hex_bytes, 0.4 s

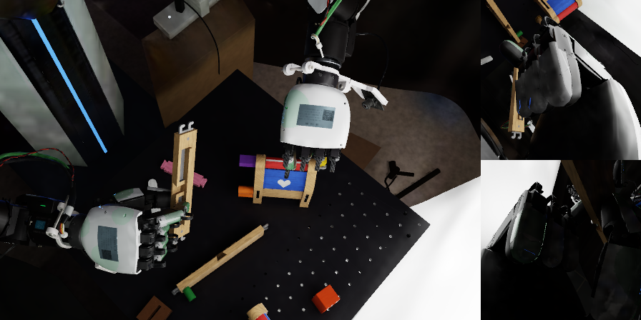R -94 736 256, 69 5 72, -67 42 61, 10, tips 38 89 68, 39 54 71, 23 75 5, 40 72 -8, 55 70 -19. L 83 735 345, -39 92 0, -9 -4 -100, 32, tips 17 -101 82, 17 -42 83, 14 -73 18, 31 -73 7, 48 -74 -3. Camera 913, 0 91 41, 100 0 0

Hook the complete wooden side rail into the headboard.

8E888C780919B4A8C5FFF80080080080080080080080080080080080080080080088D7E39488368647DEB1E800800800800800800800800800800800800800800800
